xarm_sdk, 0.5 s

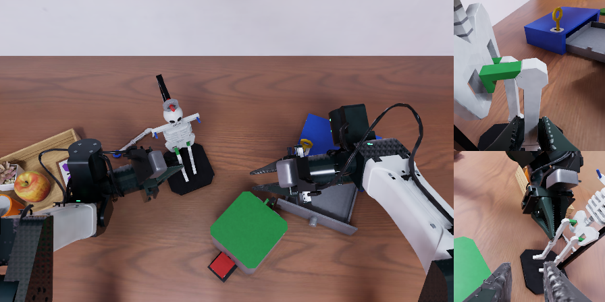R 316 -54 197, -4 96 -26, 90 15 42, 24. L 386 108 115, 42 -87 -24, -91 -39 -18, 7. Camera 74 -4 803, 44 1 -90, 0 -100 -1
right.set_servo_cartesian([315.6, -53.7, 197.2, 122.3, -60.3, 153.3])
right.set_gripper_position(216)
left.set_servo_cartesian([385.7, 107.8, 115.2, -143.8, -72.4, -101.8])
left.set_gripper_position(63)

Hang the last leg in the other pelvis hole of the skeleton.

right.set_servo_cartesian([315.4, -53.8, 197.3, 122.3, -60.3, 153.3])
right.set_gripper_position(219)
left.set_servo_cartesian([388.0, 108.7, 111.5, -146.2, -72.3, -99.6])
left.set_gripper_position(0)
